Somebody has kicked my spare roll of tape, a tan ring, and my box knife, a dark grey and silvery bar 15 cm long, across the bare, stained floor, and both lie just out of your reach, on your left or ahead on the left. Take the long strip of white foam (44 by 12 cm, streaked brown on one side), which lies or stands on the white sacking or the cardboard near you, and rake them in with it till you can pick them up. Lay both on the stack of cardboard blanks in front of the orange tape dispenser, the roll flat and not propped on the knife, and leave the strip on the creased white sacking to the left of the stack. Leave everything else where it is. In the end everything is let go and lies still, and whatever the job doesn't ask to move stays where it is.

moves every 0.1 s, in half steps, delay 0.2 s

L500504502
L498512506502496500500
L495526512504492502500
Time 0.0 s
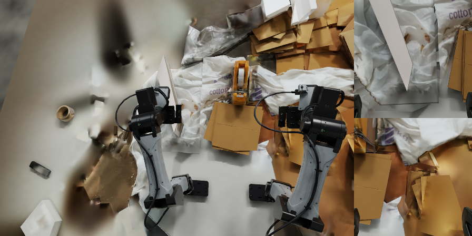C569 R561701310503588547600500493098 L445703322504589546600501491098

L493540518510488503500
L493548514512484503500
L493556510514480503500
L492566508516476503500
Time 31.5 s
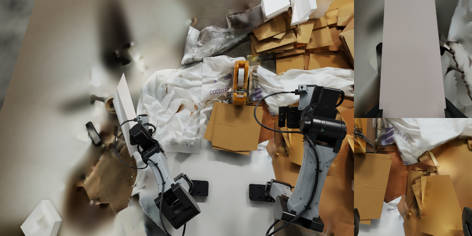C569 R561701310503588547600500493098 L393743316435556551573563526042

L558462539523500473490
L564468537522502469490
L560472535520502471490
L566476535522502469490
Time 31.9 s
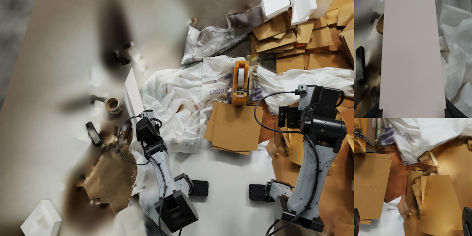C569 R561701310503588547600500493098 L404741320444562556582550527042

L572484532520504465490
L566486529518504467490
L569492524518504467490
L575500522518506465490
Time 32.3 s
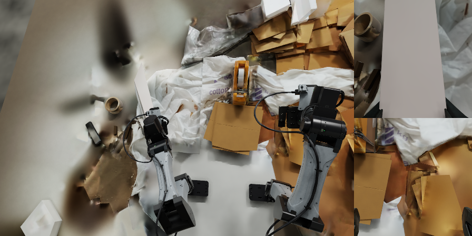C569 R561701310503588547600500493098 L416742323456566561590534527042

L571506516514506465490
L573526508508506464490
L578540504506506462490
L572538504506506466490
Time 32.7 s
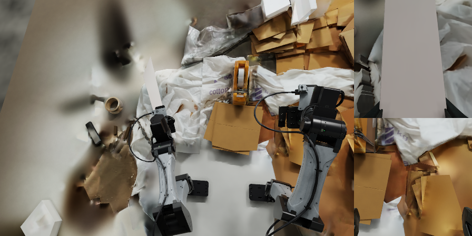C569 R561701310503588547600500493098 L427741326469566569595518526042

L544546506505502476490
L520556505503500486490
L508562500498500492490
L506564498494500494490
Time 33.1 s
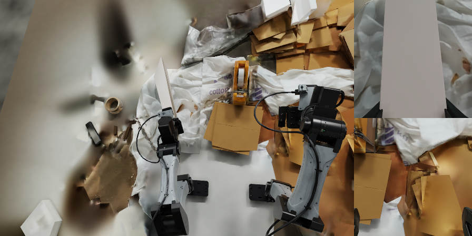C569 R561701310503588547600500493098 L437747327481566572597503523042

L504550498494500496490
L504538500
L504526500
L502516502
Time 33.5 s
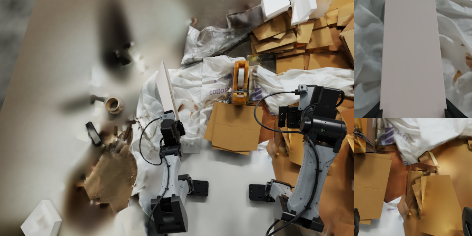C569 R561701310503588547600500493098 L437755327481567572597501524042

L502512502
L502512502
L502512502496502498540
L502510502496502498540
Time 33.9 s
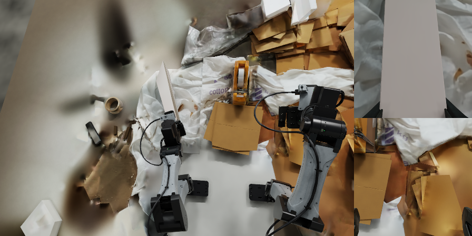C569 R561701310503588547600500493098 L437756327482567572597501524042

L502508500498502500540
L500504502500502500512
L500504500498502500506
L500506498
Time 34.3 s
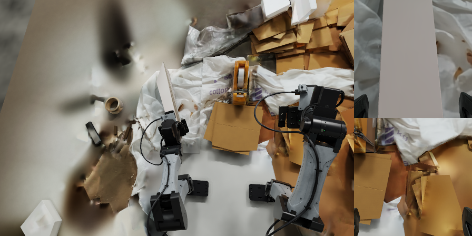C569 R561701310503588547600500493098 L438757327482567572597500524088

hold
hold
hold
L500488498
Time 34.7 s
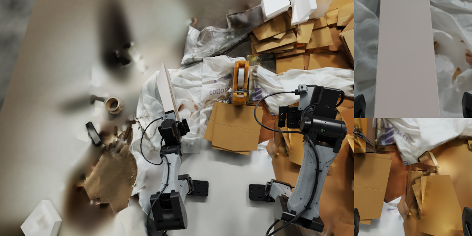C569 R561701310503588547600500493098 L438758327483568572597500523091

L500474500
L498434506
L495388518512498501500
L487352527518498503500
L481342525518500503500
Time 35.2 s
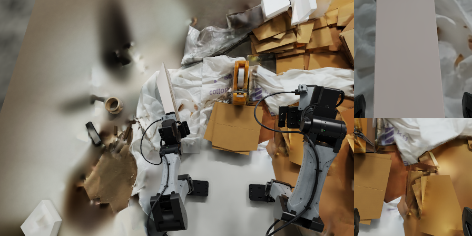C569 R561701310503588547600500493098 L438757324484574566597501523091

L483384519516500503500
L489428515514500501500
L496466506508500502500
L496474506506500502500
